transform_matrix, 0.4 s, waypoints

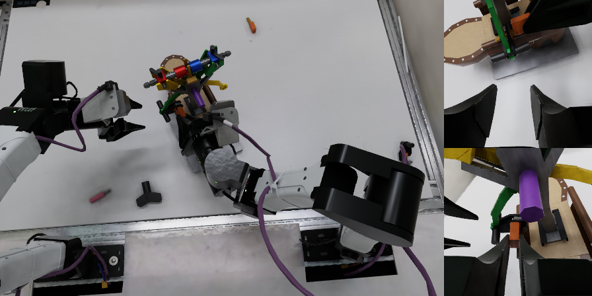R 281 42 144, 93 36 -1, 32 -85 -42, 11. L 291 139 147, 21 -87 -45, -97 -13 -21, 44. Camera -30 -28 804, 33 -1 -94, -7 -100 -1
right matrix: 0.157 0.320 0.934 0.281 -0.386 -0.851 0.356 0.042 0.909 -0.417 -0.010 0.144; gripper: 0.011
left matrix: -0.129 -0.969 0.212 0.291 -0.481 -0.125 -0.868 0.139 0.867 -0.214 -0.450 0.147; gripper: 0.044

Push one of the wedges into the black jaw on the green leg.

right matrix: 0.163 0.323 0.932 0.287 -0.382 -0.850 0.362 0.045 0.910 -0.415 -0.015 0.144; gripper: 0.000
left matrix: -0.128 -0.970 0.205 0.291 -0.475 -0.122 -0.871 0.138 0.870 -0.209 -0.446 0.148
